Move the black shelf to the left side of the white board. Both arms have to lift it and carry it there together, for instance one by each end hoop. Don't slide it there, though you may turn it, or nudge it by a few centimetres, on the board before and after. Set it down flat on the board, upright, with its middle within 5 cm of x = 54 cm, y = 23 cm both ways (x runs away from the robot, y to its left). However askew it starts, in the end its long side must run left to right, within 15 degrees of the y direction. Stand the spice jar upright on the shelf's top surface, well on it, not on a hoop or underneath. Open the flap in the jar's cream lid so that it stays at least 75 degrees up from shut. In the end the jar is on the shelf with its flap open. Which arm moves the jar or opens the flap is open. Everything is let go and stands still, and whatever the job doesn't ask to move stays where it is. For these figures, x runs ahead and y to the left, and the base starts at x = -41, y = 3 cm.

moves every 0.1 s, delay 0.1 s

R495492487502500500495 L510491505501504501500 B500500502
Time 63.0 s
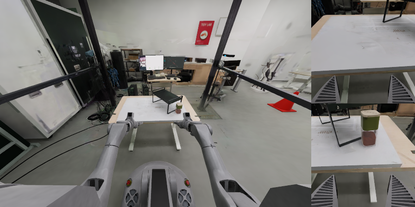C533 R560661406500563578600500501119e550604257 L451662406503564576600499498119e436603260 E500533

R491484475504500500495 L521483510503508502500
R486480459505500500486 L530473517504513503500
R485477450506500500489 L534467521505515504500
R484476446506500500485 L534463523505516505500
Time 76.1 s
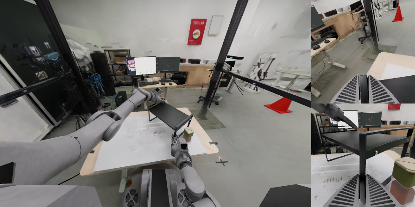C533 R537643361498530595600501502012e553590199 L523619450554552567564526428019e443562316 E500533

R497489501 L498493501
R498493501 L499496501
R497495501 L499498501
R497495501 L499498501
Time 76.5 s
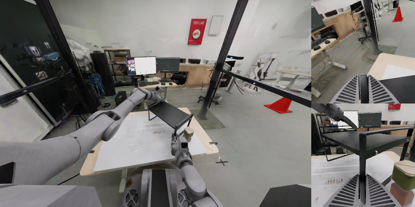C533 R537641360498531595600501502012e553589198 L523617450554552567565526428019e442562316 E500533

R497495501 L498498501
R497495501 L498498501
R498495501 L499498501
R498496501
R499497501
R499497501
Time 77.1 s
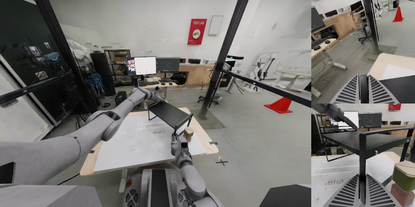C533 R537641361497530595600501503012e553589198 L523617450554552567565526428019e442562316 E500533

R499498501
hold
hold
R494500502501496500490 L483501499500497500490
R488500503501493500490 L466501499500494500490
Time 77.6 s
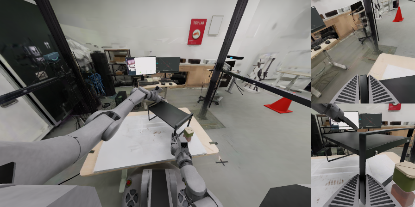C533 R536640361496530595600501504012e553590198 L522616451553552567565526429020e441563315 E500533

R485503504500491499490 L453505497500491500490
R484504505499490500490 L447505496500489500490
R483505506499490500490 L444506494500489500490
R483504507499490500490 L445505494500489500490
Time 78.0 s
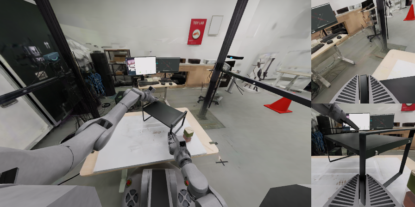C533 R528639362483528594598500518012e558592200 L503616450544551574574526438020e433570309 E500533

R483505508499490500490 L445506493500489501490
R483505508499490499490 L446506492500489501490
R483505509499490499490 L446506491499489500490
R483505510499489500490 L446505491499489500490
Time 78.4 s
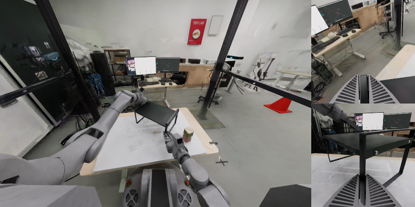C533 R519640365468529590594500533012e562595206 L481616448532551580583526450020e426577300 E500533

R483505512499489500490 L447505490500489500490
R483505513499490499490 L447504489500489500490
R483504513499490500490 L448505488500489500490
R482504514499490500490 L448504488499489501490
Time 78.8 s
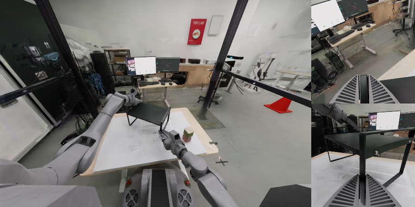C533 R509640369454529584588500548012e567599214 L458617444519551584590525464020e421581293 E500533

R480504515499490500490 L448505488499489501490
R480503516499490500490 L448504487500489500490
R479503517499490500490 L448504486500488500490
R478503518500489500490 L448504486500488501490
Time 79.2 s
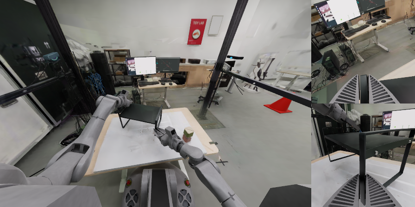C533 R499641373441529575579500562012e569603227 L437617439505551586595525480020e418585286 E500533

R477502519500489500490 L448503485500488501490
R476501520500489500490 L448503485500488501490
R476501522500490500490 L449504485500489501490
R475502522500490500490 L450505484500489500490
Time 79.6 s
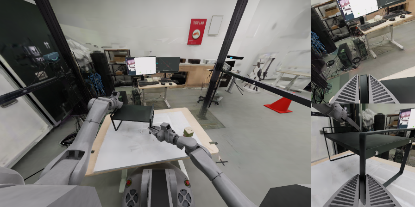C533 R486642380427529562565500576012e570605243 L413618433488551585597525498020e417588280 E500533

R486511517499494500490 L469515490499493500490
R498520511 L488525496499497501490
R503519507 L498522498
R503512505 L499514499
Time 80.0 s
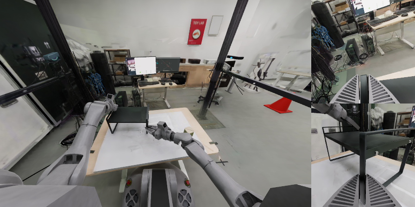C533 R482648383424530557560500580012e568605252 L404624430483552584597525504020e417589278 E500533

R503504505 L500507500
R503503504 L501504499
R504503504 L501503499
R504502504 L502503499
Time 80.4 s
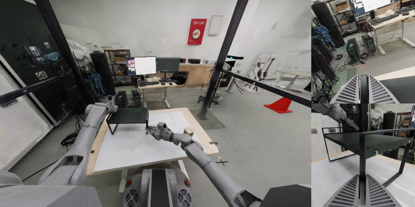C533 R482649383423529557560500580012e567605253 L404626430482551584596526505020e418590277 E500533

R504502503 L502503500
R504503503 L502502500
R503503503 L502502500
R503502503 L502502500
R503502502 L502501500
R503502502 L502501499
R502502502
R502502501
R502502501
R502502501
R502502501
R502502501
R502502501
R502502501
R502502501500500500529 L502501500500500499515
R502502501500500500529 L502501500500500499515
R502501500500500500523 L501500500500500500514
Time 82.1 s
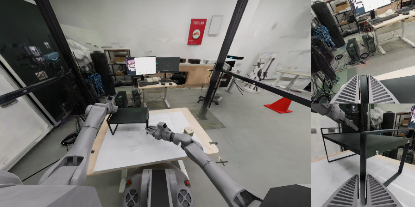C533 R482650384424529558560500580027e567605253 L404627430482551584596526505025e418590277 E500533

R501499500500500500505
hold
hold
hold
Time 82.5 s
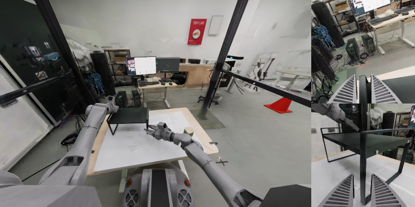C533 R482650384424529558560500580039e568605252 L404627430482551584596526505033e418591276 E500533

R512496491 L500495493
R523492483 L502492487
R531491474 L504490479500501499500
R534489469499501500500 L507488475
R539486467499503499500 L513488473499505498500
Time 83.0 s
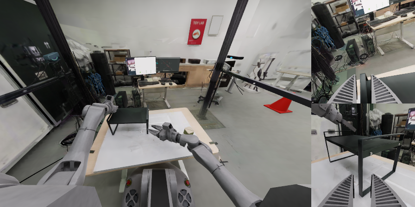C533 R493644379424528559561500579039e574604245 L406622425483551584597526504033e417592272 E500533

R542483465498504499500 L519488472499508496500
R545486464498506499516 L519488472499510496500
R547492462498507499516 L523489472498511496500
R547498460497508499529 L522489471498511496500
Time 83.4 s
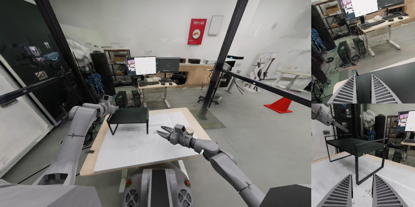C533 R512636367430529565568500574050e584600227 L414616414496552585598520492033e412592263 E500533

R547500461497509499522 L523489472499512495500
R548500462497509499531 L523492471499512495492
R549501463497509499522 L524492471499512495492
R550506469498510499527 L525492472499512495487
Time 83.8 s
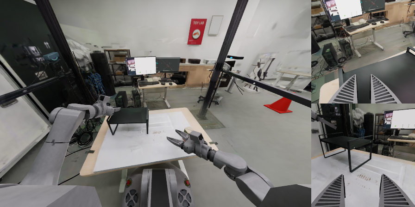C533 R533634354439532573577500564087e588592208 L424611402515553584596512475027e406589254 E500533

R552511475498511500518 L525492472499512496491
R555517485497512500518 L524492472500512496489
R556523492497513499511 L524493473500512495493
R552526501498513499508 L521495476499510496495
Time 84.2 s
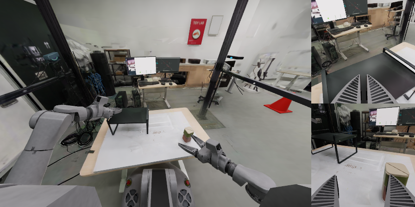C533 R555638347452535581586501551114e586585196 L435607391533552579591505459010e402586246 E500533

R549529507498512499500 L518495480499509497500
R537522510499509499500 L513495486500507497494
R526514510500507499500 L509497490500504498500
R513506506500503500500 L504499495
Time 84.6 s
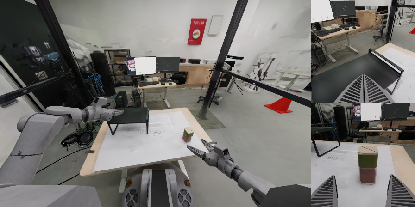C533 R573648349465538586593501537118e583587196 L441606384544550574586500449000e399584242 E500533

R504501502 L502499498e496496498
Le496496498
L498500500
hold
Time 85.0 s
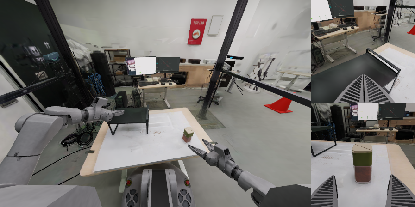C533 R575649349467538586593501536118e582588198 L443605383545550574585500448000e399584241 E500533

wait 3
R495506513
R490511526
R486515536501500499495
R486516541501501499495
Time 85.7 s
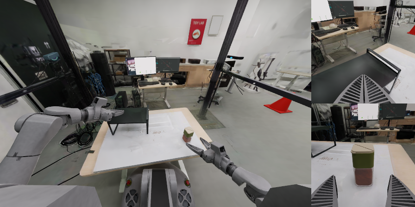C533 R572652356466537586593502536118e582591203 L442605383545550574585500448000e398583241 E500533

R488514538500501499474
R490511534500500499478
R494507523501500499485
R497505514501500499495
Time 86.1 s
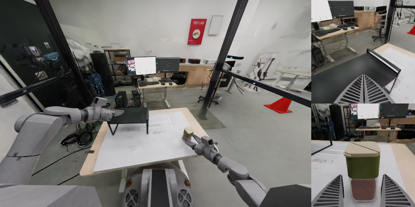C533 R567658369466537586593501536089e580598215 L442605383545550574585500448000e398583241 E500533

R498503506500500499460
R498501502500500499460
R498502500500500499460
R499502500500500499460
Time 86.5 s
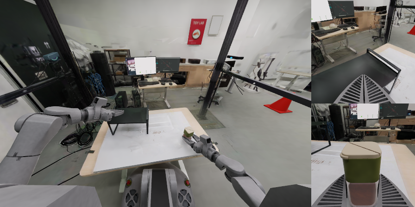C533 R567659372467537587593501536073e579599218 L442605383545550574585500448000e398583241 E500533

R499501500500500499460
R499497500
R499494500
R499486499
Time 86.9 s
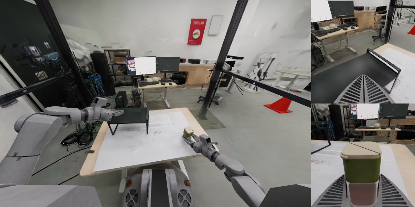C533 R566658372467537587593501536073e579599217 L442605383545550574585500448000e398583241 E500533

R501482499
R502483499
R501487499
R501493500
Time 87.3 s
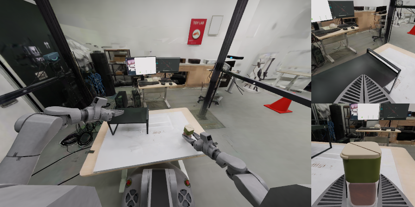C533 R566652372467538586593500536073e580598216 L442605383545550574585500448000e398583241 E500533

R501497500
R502498500
R502498500
R502498500
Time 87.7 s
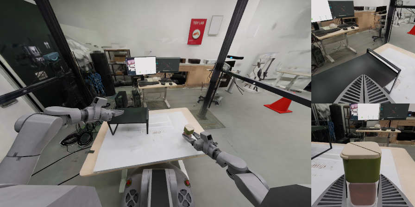C533 R566651372467538586593500536073e580598216 L442605383545550574585500448000e398583241 E500533

hold
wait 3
R489486503500499500490
R478472506500498500490
R466458509500496501490
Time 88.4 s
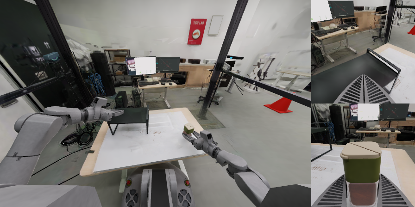C533 R563646373466538586593500536073e581598216 L442605383545550574585500448000e398583241 E500533

R460451510500496501490
R456447513501495500490
R454449513500495500490
R452453515500495500490
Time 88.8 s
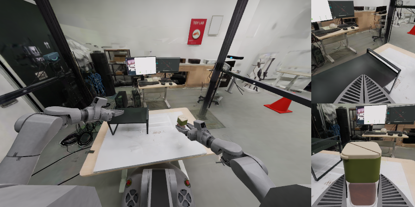C533 R548629376461538584591501541073e581600220 L442605383545550574585500448000e398583241 E500533

R448455517501494500490
R445461519502494500490
R443465520502494500490
R442473521501494500490
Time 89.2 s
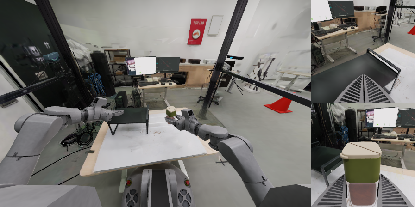C533 R526614382454538580587501549073e577603235 L442605383545550574585500448000e398583241 E500533

R441478523501495500490
R441488524501495499490
R440493524502494499490
R441497524502494500490
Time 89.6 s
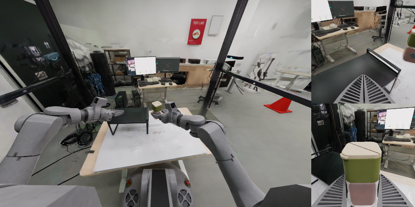C533 R500609388447539575582502557073e568605252 L442605383545550574585500448000e398583241 E500533

R440498524502494500490
R438499523501494500490
R438499523501494500490
R438499524502494500490
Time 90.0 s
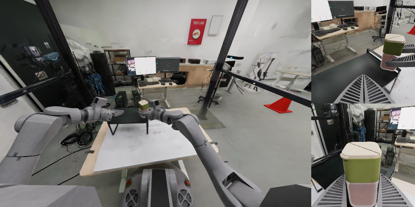C533 R474612396440539570576502565073e558602265 L442605383545550574585500448000e398583241 E500533

R437499523502494500490
R446504519501495500490
R454509516501496500490
R474515509
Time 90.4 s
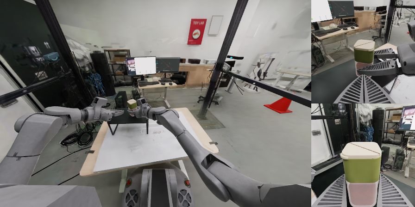C533 R449616404435538565571502570073e548597276 L442605383545550574585500448000e398583241 E500533

R490516503
R498514501
R498512499
R498506498
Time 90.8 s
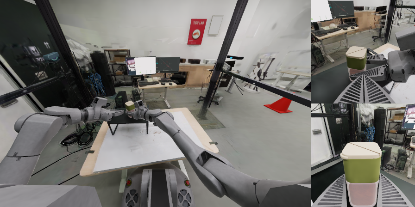C533 R447621405434537565571502571073e545596277 L442605383545550574585500448000e398583241 E500533

R498503498
R498503498
R498503498
R498502498
R499502498
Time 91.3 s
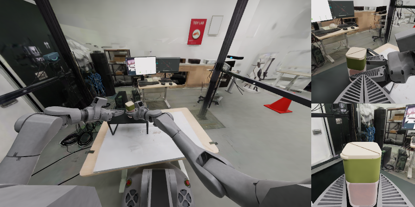C533 R447621406434537565571502571073e545596277 L442605383545550574585500448000e398583241 E500533

R499502498
R499502499
R499502499
R500502499
R500502499
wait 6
L505498510
L511496519
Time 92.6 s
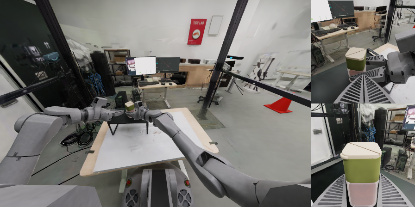C533 R447621405434537565570501571073e545596277 L443606384545550574585500448000e399584243 E500533

L511494521
L509493520
L504495516
L499496512
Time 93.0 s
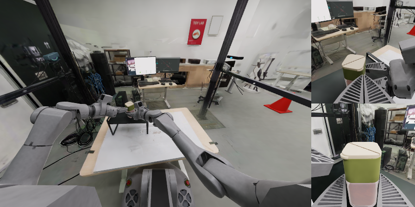C533 R447621405434537565570501571073e545596277 L447604391546550573585500447000e399584250 E500533

L498498508
L498499505
L498499503
L498499503
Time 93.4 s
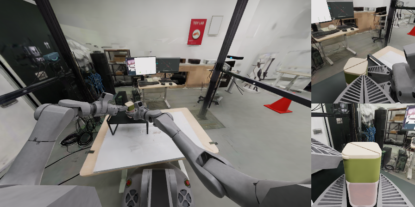C533 R447621405434537565570501571073e545596277 L447603393546550574585500447000e399583253 E500533

L498498503e495495502
L498497503e495494502
L498496503
L499494504
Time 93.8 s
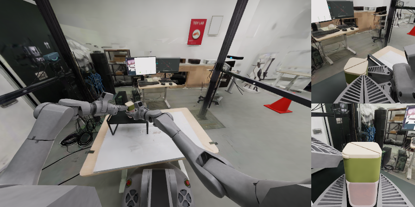C533 R447621406434537565570500571073e545596277 L447603393546550573585499447000e398582254 E500533

L499493504
L499492504
L499492504
L499492504
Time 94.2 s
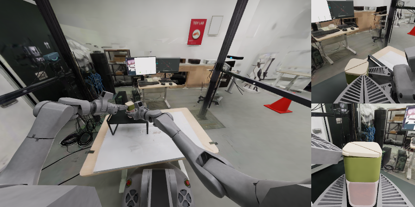C533 R447621406434537565571500571073e545596277 L447602394546551573585499448000e397581255 E500533

L499492503
L500493503e494493502
L500493503e494492501
R499501498 L500494502
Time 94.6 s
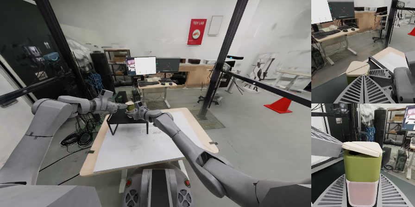C533 R447621406434537565571500571072e545596277 L447599395545550574585500448000e396580255 E500533

L500496495
L501498488
L501502489
L502503495
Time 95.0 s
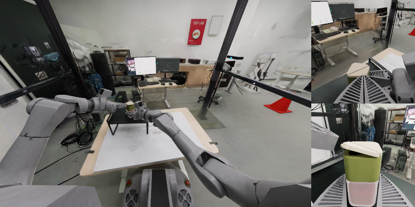C533 R447621406434537565570500571072e545596277 L446597393545550574585501448000e395579254 E500533

L502502498
L502501498
L502501498
L502501498
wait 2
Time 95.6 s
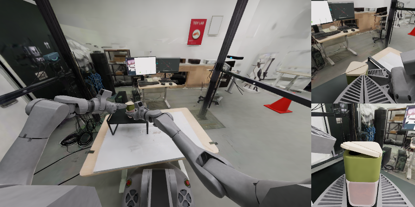C533 R447621406434537565570500571072e545596277 L447598392545550574585500448000e395579253 E500533

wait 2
L500508500
L500516501
L499512504
L498505507
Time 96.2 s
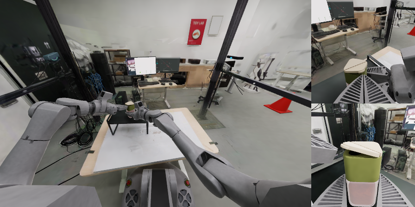C533 R447621406434537565570500571072e545596277 L447601392546550573585499448000e396580252 E500533

L498499508
L498495507
L498494506
L498495506
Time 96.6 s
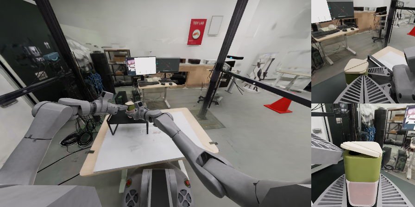C533 R447621406434537565570500571072e545596277 L447602394546550573585499447000e396580254 E500533

L498494506e494492505
L498492506e493491505
L497491507
L498491509
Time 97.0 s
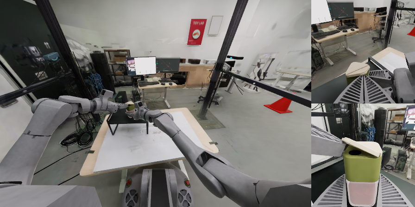C533 R447621406434537565570500571072e545596277 L447599396546550573585499447000e394578256 E500533

L498491511
L498492512
L498494512
L498495512e495491509
